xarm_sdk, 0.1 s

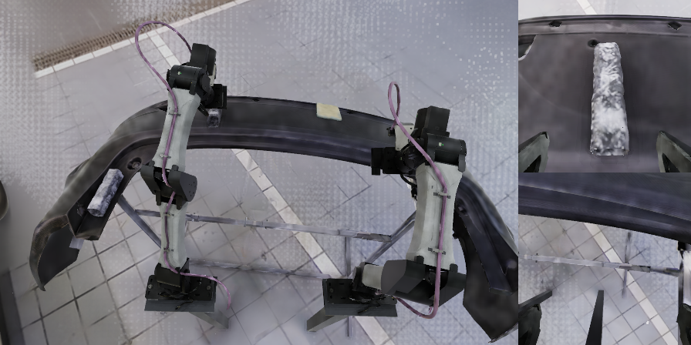R 277 -320 1414, 46 -1 -89, -1 -100 0, 90. L 502 195 1415, 55 4 -84, 2 -100 -4, 72. Camera -168 11 2097, 52 3 -85, 2 -100 -2
right.set_servo_cartesian([276.7, -319.6, 1413.7, 179.8, -27.4, -0.3])
right.set_gripper_position(850)
left.set_servo_cartesian([502.4, 194.9, 1415.3, -177.2, -33.2, -0.3])
left.set_gripper_position(683)

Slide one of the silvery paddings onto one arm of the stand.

left.set_servo_cartesian([503.8, 194.0, 1413.3, -177.3, -33.3, -0.1])
left.set_gripper_position(684)
